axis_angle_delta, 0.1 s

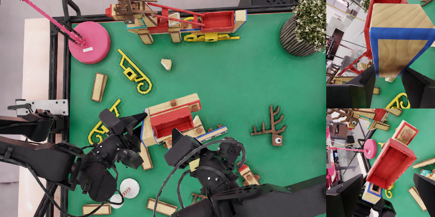R -26 4 270, 62 49 -62, -34 -54 -77, 67. L 12 109 209, 62 -68 -39, -63 -14 -76, 31. Camera 13 -20 822, 5 13 -99, 0 -99 -13

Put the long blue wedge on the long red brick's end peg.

right position: 0.0 1.0 -0.6; rotation: 0.62 0.49 -0.61 17.6; gripper: 6.8
left rotation: -0.66 -0.56 0.50 0.1; gripper: 1.6
